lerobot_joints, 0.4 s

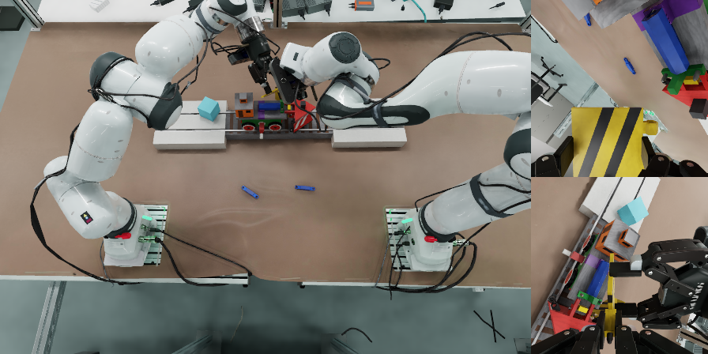R joints 25 -4 27 -130 -13 156 -56, 391 -30 320, 39 31 -87, 78 40 49, 13. L joints -49 46 27 -69 -67 70 -87, 400 5 286, -77 -41 -49, 64 -58 -51, 71. Camera -248 14 1157, 36 2 -93, 1 -100 -2
{"right_j1.pos": 25.4, "right_j2.pos": -4.1, "right_j3.pos": 27.1, "right_j4.pos": -130.3, "right_j5.pos": -12.7, "right_j6.pos": 155.8, "right_j7.pos": -55.8, "right_grip.pos": 14, "left_j1.pos": -48.6, "left_j2.pos": 45.8, "left_j3.pos": 27.0, "left_j4.pos": -69.4, "left_j5.pos": -67.5, "left_j6.pos": 69.6, "left_j7.pos": -87.1, "left_grip.pos": 81}

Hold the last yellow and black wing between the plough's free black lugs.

{"right_j1.pos": 25.5, "right_j2.pos": -4.0, "right_j3.pos": 26.8, "right_j4.pos": -130.2, "right_j5.pos": -12.3, "right_j6.pos": 156.1, "right_j7.pos": -56.1, "right_grip.pos": 0, "left_j1.pos": -48.7, "left_j2.pos": 45.8, "left_j3.pos": 27.0, "left_j4.pos": -69.3, "left_j5.pos": -67.3, "left_j6.pos": 69.5, "left_j7.pos": -87.2, "left_grip.pos": 41}
